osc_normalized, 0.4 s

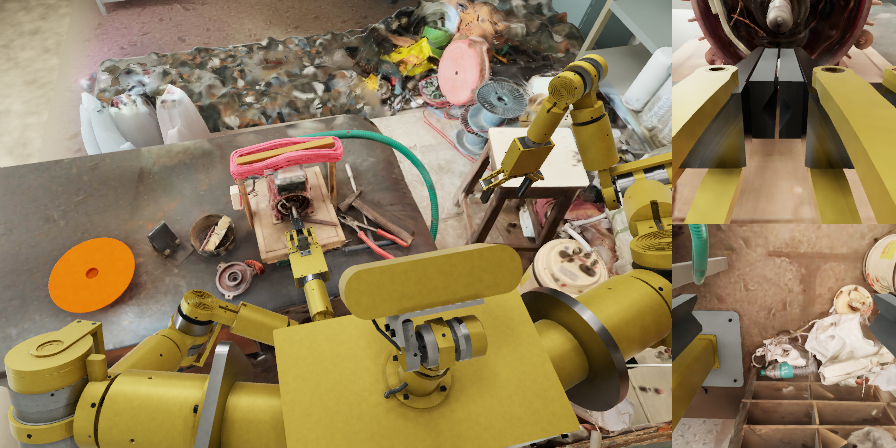R 434 -455 134, 2 1 -100, 2 -100 -1, 91. L 511 95 81, 97 6 -25, 6 -100 0, 1. Camera -148 111 1075, 53 -10 -84, -19 -98 0

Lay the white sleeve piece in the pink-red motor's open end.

[0.000, 0.000, 0.000, 0.000, 0.000, 0.000, -1.00, 0.027, 0.005, -0.001, 0.000, 0.000, 0.000, 1.00]
